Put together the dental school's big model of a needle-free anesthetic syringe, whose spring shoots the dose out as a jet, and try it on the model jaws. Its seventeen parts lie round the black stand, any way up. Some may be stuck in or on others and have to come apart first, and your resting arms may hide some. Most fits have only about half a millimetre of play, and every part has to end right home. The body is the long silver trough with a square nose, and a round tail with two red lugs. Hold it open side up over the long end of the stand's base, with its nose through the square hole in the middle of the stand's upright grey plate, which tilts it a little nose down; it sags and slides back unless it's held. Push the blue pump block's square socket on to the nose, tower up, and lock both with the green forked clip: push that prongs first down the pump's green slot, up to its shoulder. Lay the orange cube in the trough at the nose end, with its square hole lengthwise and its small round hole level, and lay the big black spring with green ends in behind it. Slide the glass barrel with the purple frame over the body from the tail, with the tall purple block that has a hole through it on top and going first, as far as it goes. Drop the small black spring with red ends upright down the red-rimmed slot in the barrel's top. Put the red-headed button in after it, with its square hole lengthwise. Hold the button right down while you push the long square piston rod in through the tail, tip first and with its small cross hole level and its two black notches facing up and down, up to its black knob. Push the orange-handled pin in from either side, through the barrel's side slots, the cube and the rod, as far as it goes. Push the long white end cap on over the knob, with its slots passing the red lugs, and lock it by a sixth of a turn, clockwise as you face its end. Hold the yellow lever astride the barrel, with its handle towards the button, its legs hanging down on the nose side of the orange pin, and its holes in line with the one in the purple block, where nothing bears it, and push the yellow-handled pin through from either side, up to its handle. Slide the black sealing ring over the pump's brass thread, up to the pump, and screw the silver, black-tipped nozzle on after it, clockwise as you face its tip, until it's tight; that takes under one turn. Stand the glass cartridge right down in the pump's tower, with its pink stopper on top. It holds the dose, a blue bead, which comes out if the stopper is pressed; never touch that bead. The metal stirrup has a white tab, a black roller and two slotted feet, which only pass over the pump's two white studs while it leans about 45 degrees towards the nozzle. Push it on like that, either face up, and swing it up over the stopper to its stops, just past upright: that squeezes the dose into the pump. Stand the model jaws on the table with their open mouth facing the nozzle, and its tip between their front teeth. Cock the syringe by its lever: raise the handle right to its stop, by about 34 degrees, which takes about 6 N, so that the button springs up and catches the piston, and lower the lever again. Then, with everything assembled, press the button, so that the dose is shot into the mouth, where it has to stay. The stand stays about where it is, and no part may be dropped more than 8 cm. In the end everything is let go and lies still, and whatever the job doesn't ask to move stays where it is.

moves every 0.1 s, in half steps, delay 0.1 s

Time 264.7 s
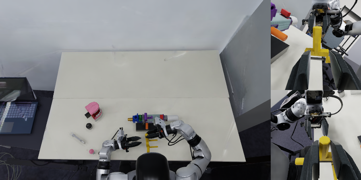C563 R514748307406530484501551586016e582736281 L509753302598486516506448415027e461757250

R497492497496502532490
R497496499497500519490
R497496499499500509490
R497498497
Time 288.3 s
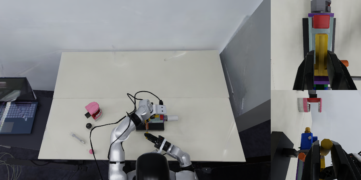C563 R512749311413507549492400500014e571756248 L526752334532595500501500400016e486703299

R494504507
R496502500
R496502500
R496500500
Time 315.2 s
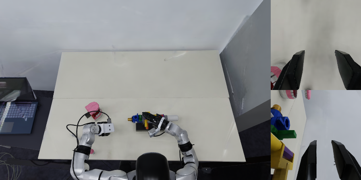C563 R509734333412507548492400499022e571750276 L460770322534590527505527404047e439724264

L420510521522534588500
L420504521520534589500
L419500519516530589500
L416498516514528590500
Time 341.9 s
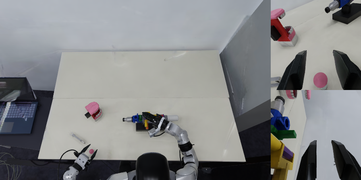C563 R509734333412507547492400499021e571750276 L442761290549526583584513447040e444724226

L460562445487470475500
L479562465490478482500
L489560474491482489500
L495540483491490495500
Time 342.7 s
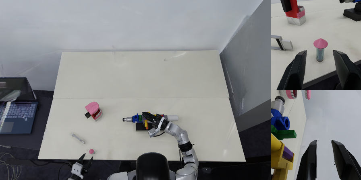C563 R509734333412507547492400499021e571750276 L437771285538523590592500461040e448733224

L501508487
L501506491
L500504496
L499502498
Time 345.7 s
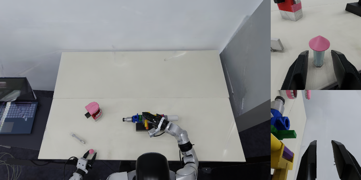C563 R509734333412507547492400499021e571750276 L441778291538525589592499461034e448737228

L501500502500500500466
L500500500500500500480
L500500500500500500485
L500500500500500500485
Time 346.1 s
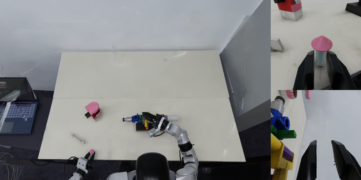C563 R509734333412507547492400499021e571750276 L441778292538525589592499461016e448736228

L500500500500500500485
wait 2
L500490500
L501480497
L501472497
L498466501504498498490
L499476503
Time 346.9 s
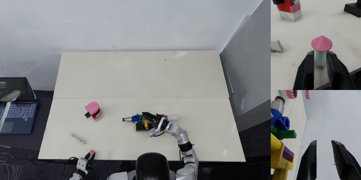C563 R509734333412507547492400499021e571750276 L441775290539526588592498460016e447734227

L497486503
L495492504
L494494502
L496494502
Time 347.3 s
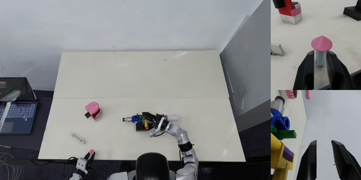C563 R509734333412507547492400499021e571750276 L441773291538525589592498461016e447733226

L496494502
L496496502
hold
hold
hold
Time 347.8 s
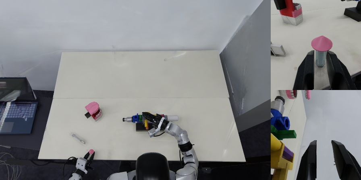C563 R509734333412507547492400499021e571749276 L441773291538525589592498461016e446732226

hold
R510494502 L513492514500502500490
R519488505 L524484531502504499490
R529480507 L550476553504512498490
R534476509 L568472563502518499490
R529478507 L593466576504530505490
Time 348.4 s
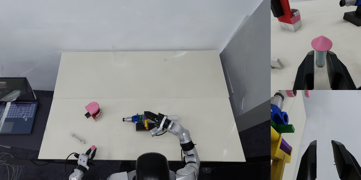C563 R513731334412507547491400499021e573748277 L446769299542523588590499457016e444730229

R524482505 L609460582506538508490
R512490503 L617454583507544510490
R508494503 L620452578503548512490
R503498503 L615440573500542504490
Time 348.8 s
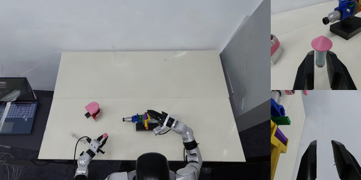C563 R516729335412507547492400499021e575747277 L466759315562522576576507436016e440728240

R503498503 L608434570495532498490
R503498503 L599430565487512484490
R503496501 L594426562484496478490
R503498501 L594452547483490479490
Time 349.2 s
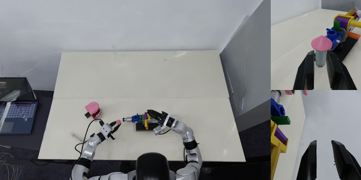C563 R516729335412507547492400499021e575746277 L483745329571519568569502428016e439729253

L595470540487490484490
L585498527489494489490
L576508520494498496490
L546518511
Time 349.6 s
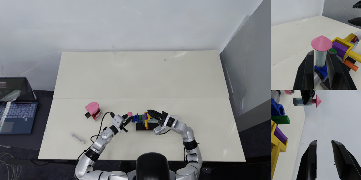C563 R516729335412507547492400499021e575746277 L498742335569517570572490431016e442733263

L524522505
L508512503
L506498504507500501490
L506488504507502501490
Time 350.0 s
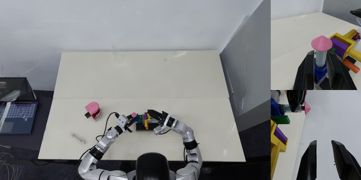C563 R516729335412507547492400499021e575746277 L501746335569519570572490432016e444737265

L506488504506502500490
L505488502
L505488502
L505488502
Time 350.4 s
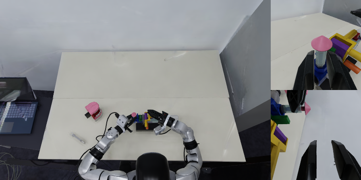C563 R516729335412507547492400499021e575746277 L501746335569519570573490432016e444737265

L505490502
L504494500
L502496499
hold
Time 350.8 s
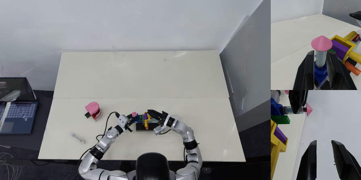C563 R516729335412507547492400499021e575746277 L501745335569518570572492431016e444737265

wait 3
L500502500
L502506499
L502506499
L499508498
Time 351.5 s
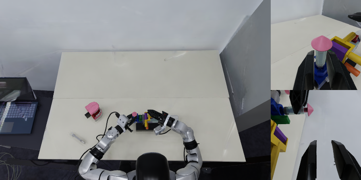C563 R516729335412507547492400499021e575746277 L501745335569516570572492431016e444737265

L499508498
L499508498
L499506498
L499506498
L499506498
L500504500
hold
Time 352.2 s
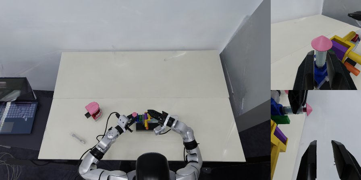C563 R516729335412507547492400499021e575746277 L501746335569517570572492431016e444737265

hold
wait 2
L500502500499500503490
L500502500
L500504500
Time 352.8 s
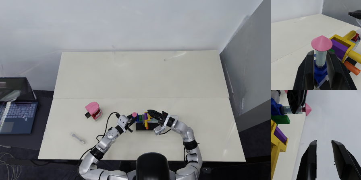C563 R516729335412507547492400499021e575746277 L501746335569518570572492431016e444737265

hold
L500504500
L500504500
L500506500
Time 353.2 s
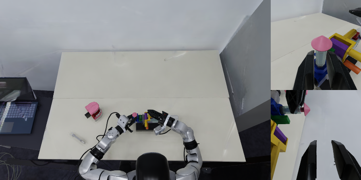C563 R516729335412507547492400499021e575746277 L501747335569519570572492431016e444737265

L499508498
L501512497
L502518499
L502518499
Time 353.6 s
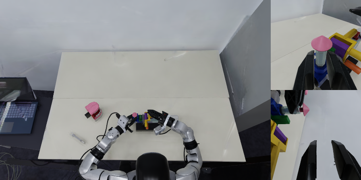C563 R516729335412507547492400499021e575746277 L502748335569518570572492431016e445738265

L499516498
L499514498
L499516498
L501518497
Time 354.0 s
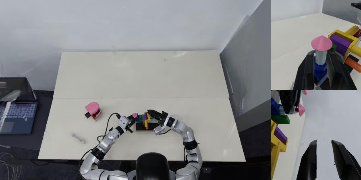C563 R516729335412507547492400499021e575746277 L502750335569518570572492431016e445739265

L499512498
L499508498
L499506498
L499506498
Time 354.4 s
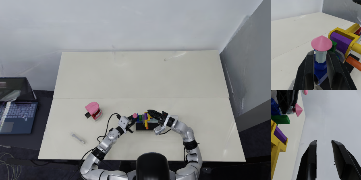C563 R516729335412507547492400499021e575746277 L502751335569518570572493431016e445740264

L499506498
L499506498
L499506498
L499504498
L499504498
L500504500
L500504500
L500504500
hold
L500504500
L500506500
L500504500
L500500500
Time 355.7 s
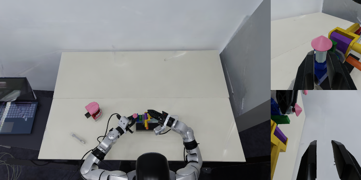C563 R516729335412507547492400499021e575746277 L502751335569517570572492431016e445740264

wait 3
L500500500500500500514
L500500500500500500508
L500500500500500500505
L502494499
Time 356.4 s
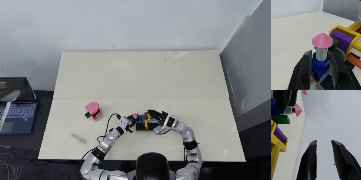C563 R516729335412507547492400499021e575746277 L502752335569519570572492431023e445739264

L502494499
L500496500
L500496500
L501496502
L501496502
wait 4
L489494489
L479492476
L467490464
L467484462502500499500
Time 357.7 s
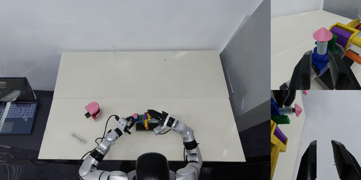C563 R516729335412507547492400499021e575746277 L498752332568520570573492432023e443737260

L452490459499480498500
L443496457497464497500
L431506460493444499500
L426508468491432499500
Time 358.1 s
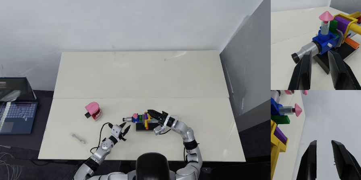C563 R516729335412507547492400499021e575746277 L487755323554525581584489447023e440733249

L427510477492422501500
L427518481488418503500
L424522475486416504500
L420532464482418503500
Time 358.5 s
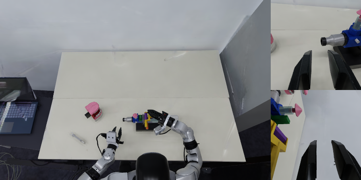C563 R516729335412507547492400499021e575746277 L474757320509530595599487495023e441734242

L407532450479418502500
L396530440477418501500
L385530434478422499500
L378530432480424498500
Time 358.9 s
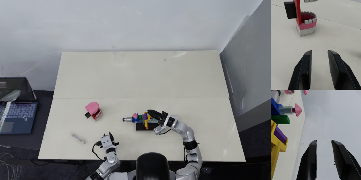C563 R516729335412507547492400499021e575746277 L456762311463542583589490545023e444738238

L383532443484432498500
L392534455484440498500
L411536468487452499500
L423538476487460499500e513524501
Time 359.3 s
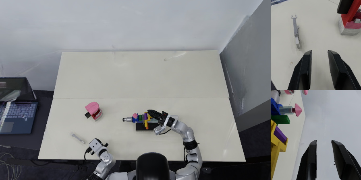C563 R516729335412507547492400499021e575746277 L437767304437549560566494574023e446739236

L442532486491470499500e517528504
L451530488490476502500
L470518491493486503500
L485512491494494502500
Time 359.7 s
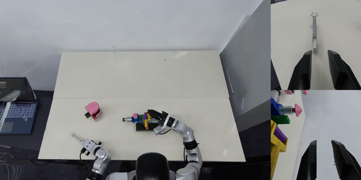C563 R516729335412507547492400499021e575746277 L429772303429551549554496584023e447743237

L496506491
L499504492
L499504492
L500504494
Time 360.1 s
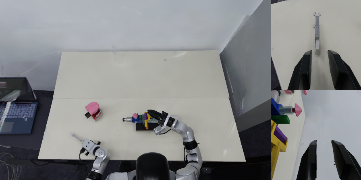C563 R516729335412507547492400499021e575746277 L428772302429552547554496584023e447743237

L498502496
hold
hold
hold
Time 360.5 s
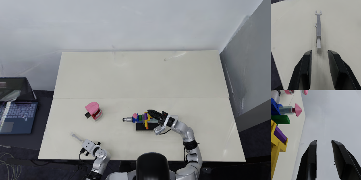C563 R516729335412507547492400499021e575746277 L428773302428552547554497584023e448743237

hold
L492512506499498503500
L482522510
L482522510
